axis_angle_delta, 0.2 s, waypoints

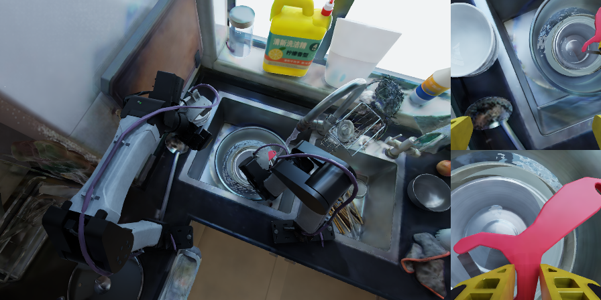R 241 -135 118, 56 -15 -81, -2 -99 17, 18. L 306 102 373, 28 -30 -91, -71 -70 1, 94. Camera -6 16 969, 37 -1 -93, -6 -100 -1

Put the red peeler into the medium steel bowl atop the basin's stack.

right position: 0.9 1.7 -2.5; rotation: -0.38 -0.42 0.82 1.9; gripper: 1.4
left position: 0.0 0.0 0.0; rotation: -0.59 0.70 -0.41 0.1; gripper: 9.4
